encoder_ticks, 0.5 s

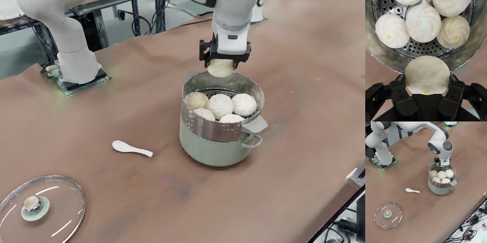R joints 15 21 6 -96 15 105 9, 546 274 262, -27 20 -94, -62 -78 1, 66. Camera 1017 -219 718, -55 42 -72, 59 80 1
2224,2285,2113,953,2222,3247,2149,66

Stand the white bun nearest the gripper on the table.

2194,2126,2112,736,2218,3276,2016,30
